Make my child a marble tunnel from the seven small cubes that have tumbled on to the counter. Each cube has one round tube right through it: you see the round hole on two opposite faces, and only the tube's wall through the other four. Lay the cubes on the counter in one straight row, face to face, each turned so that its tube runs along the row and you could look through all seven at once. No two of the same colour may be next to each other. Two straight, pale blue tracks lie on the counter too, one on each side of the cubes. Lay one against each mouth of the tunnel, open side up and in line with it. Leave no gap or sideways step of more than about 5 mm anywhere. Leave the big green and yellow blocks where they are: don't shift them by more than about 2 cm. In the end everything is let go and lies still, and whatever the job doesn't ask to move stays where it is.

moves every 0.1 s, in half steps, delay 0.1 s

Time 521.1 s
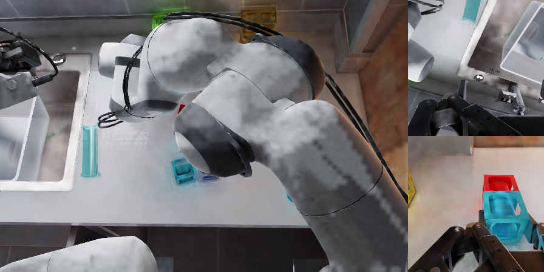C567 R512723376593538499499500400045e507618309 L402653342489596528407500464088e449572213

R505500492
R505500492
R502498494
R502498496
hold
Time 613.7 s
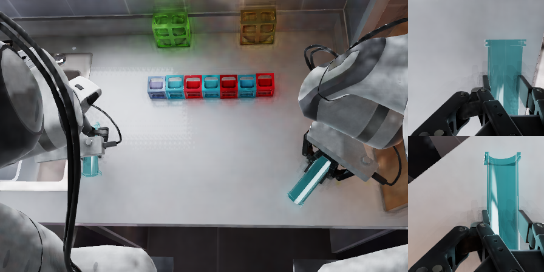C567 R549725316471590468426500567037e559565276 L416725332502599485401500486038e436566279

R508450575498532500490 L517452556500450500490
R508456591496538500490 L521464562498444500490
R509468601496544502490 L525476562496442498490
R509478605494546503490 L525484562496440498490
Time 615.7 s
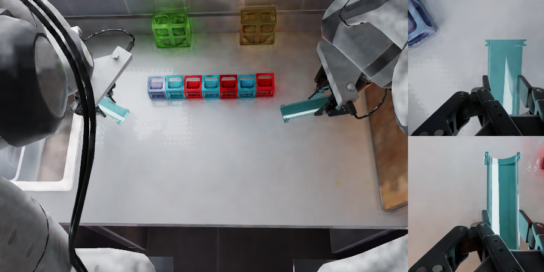C567 R552718356458590492478499597037e560569286 L425720360513599494448501414038e439569288

R502494496 L494492501
R502494496 L494492501
R501496510499504494490 L499494512502488500490
R500496524499508490490 L504496520500480500490
R498500542497516490490 L513500535500466500490
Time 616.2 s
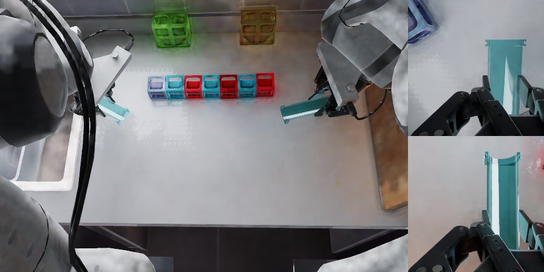C567 R552719356459591492478498597037e560570286 L425720360513599495451502413038e439569288

R495502556497524492490 L520504550498456500490
R495506562496526496490 L525508560498450502490
R497512564496528498490 L529514565498450502490
R497518560496526500490 L525518560498456502490
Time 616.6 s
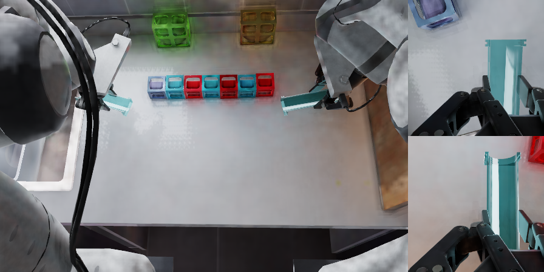C567 R553718362462592496487499599037e559570287 L428719366514599497472502404038e440570290

R495520556496524500490 L522518554498460502490
R492520549496520502490 L518518546498468502490
R488520547496518502490 L515516541498472502490
R486520543496516502490 L515514535498478500490
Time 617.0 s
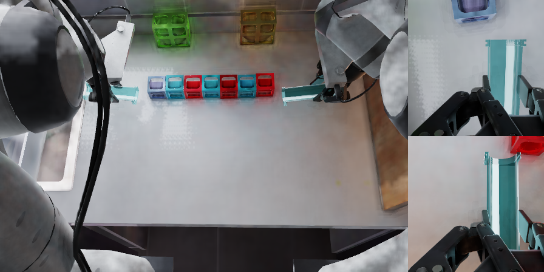C567 R553720367462593499494499600037e559572291 L431721371515599499488501401038e441572294

R485520539498514502490 L515514533498482500490
R485520535498512502490 L516514529500486502490
R483518531498510502490 L516516527500488502490
R484516527498508502490 L514514523500490502490
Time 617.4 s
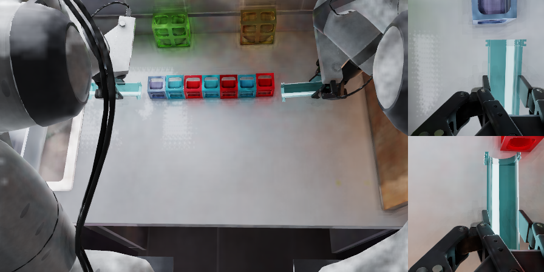C567 R553722369462593500498499600037e558573293 L432722374515599500495501400038e442573296

R484514525498508502490 L514514519500492502490
R484514525498508502490 L512512519
R482512525498508502490 L513512517
R482512525498508502490 L513510517
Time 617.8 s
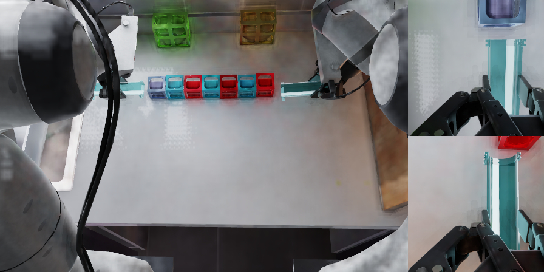C567 R553723370463593500498499600037e558574294 L434723375515599500498501400038e443574297

R482512523498508502490 L513510517
R482512523498506502490 L513510517
R482510521498506502490 L511508517
R484508521498506502490 L509506515
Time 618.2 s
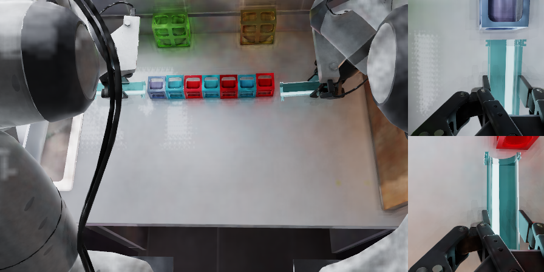C567 R553723371463593500498500600037e558575295 L435724375514599500498501400038e443575298

R484508519498506502490 L507506515
R484506519498508504490 L507504515
R487506515498506502490 L505504512
R491506511 L503504508
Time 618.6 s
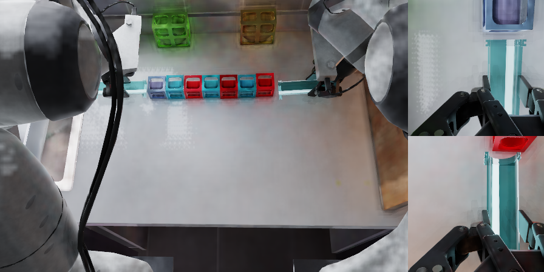C567 R551724372462593500500500600037e558575296 L435724376514599501499501400038e444575299

R498504506 L500502504
hold
hold
R502496498 L496498498
